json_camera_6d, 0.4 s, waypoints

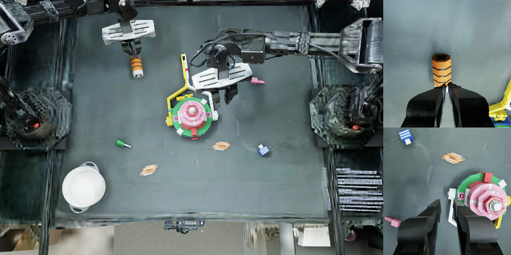R 86 -71 889, 7 52 85, -97 25 -7, 16. L -175 -227 1004, 6 42 90, 98 -18 2, 0. Camera 990, 0 -24 -97
{"right": {"position": [0.086, -0.071, 0.889], "rotation": [0.245, 0.816, -0.523, -0.967, 0.246, -0.070], "gripper": 0.016}, "left": {"position": [-0.175, -0.227, 1.004], "rotation": [-0.173, -0.887, 0.429, 0.983, -0.183, 0.018], "gripper": 0.000}}

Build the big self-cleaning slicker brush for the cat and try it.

{"right": {"position": [0.122, -0.021, 0.886], "rotation": [0.335, 0.820, -0.463, -0.937, 0.341, -0.074], "gripper": 0.015}, "left": {"position": [-0.186, -0.251, 1.007], "rotation": [-0.190, -0.866, 0.463, 0.979, -0.202, 0.025], "gripper": 0.000}}
